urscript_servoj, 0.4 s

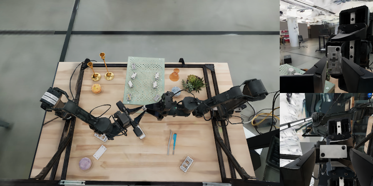R joints 11 86 38 54 12 90, -46 -17 276, 2 99 11, -2 11 -99, 47. L joints -25 106 51 72 -57 18, -51 4 273, 55 -82 17, -83 -56 -4, 20. Camera -310 10 1022, 42 1 -91, 1 -100 -1
servoj([0.1842, 1.5084, 0.6562, 0.9418, 0.2016, 1.5775]) # right
rq_move(106) # right
servoj([-0.4350, 1.8532, 0.8901, 1.2645, -1.0035, 0.3106]) # left
rq_move(192) # left

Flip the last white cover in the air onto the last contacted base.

servoj([0.1804, 1.5142, 0.6646, 0.9330, 0.1913, 1.5812]) # right
rq_move(240) # right
rq_move(255) # left
